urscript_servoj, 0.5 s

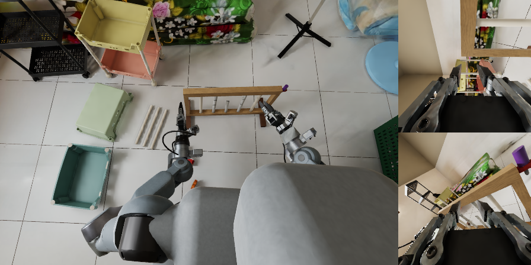R joints -69 38 -5 99 81 15 -16, 481 -149 317, 82 56 -10, 37 -66 -66, 41. L joints 77 -55 10 -98 47 42 -35, 459 217 287, 100 10 -1, -1 -2 -100, 36. Camera 75 114 1201, 28 1 -96, 6 -100 0
servoj([-1.2110, 0.6716, -0.0926, 1.7262, 1.4110, 0.2650, -0.2835]) # right
rq_move(153) # right
servoj([1.3426, -0.9572, 0.1723, -1.7109, 0.8249, 0.7323, -0.6157]) # left
rq_move(164) # left

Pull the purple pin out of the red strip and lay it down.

servoj([-1.1729, 0.4546, -0.0146, 1.7070, 1.2733, 0.1517, -0.3783]) # right
rq_move(155) # right
servoj([1.3921, -1.0074, 0.0872, -1.7113, 0.9166, 0.6875, -0.5663]) # left
rq_move(168) # left
